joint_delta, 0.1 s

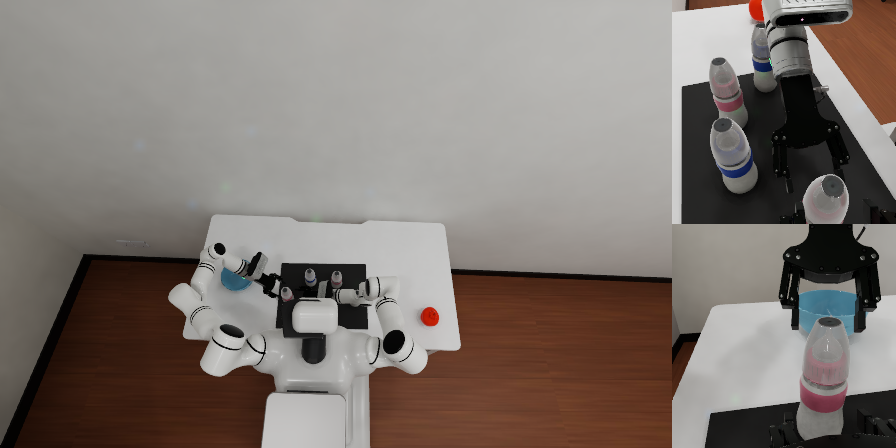R joints 69 118 -47 49 -83 -56 7, 271 112 67, 8 88 -47, 100 -10 0, 61. L joints -35 -84 116 51 -106 -84 110, 286 177 139, -17 -63 -76, -97 26 0, 55. Camera -120 -47 1480, 47 0 -88, 1 -100 1

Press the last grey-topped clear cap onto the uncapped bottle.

R554378515692506458419501 L492537484500483464499501
